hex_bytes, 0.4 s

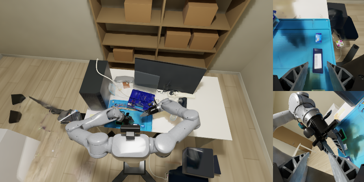R 34 1177 470, -91 19 -36, -4 84 54, 34. L -44 1283 434, 64 77 -6, -10 0 -100, 34. Camera 1329, -1 85 52, 100 1 0

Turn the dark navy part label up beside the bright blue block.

80080080080080080093585A80177F800800800920
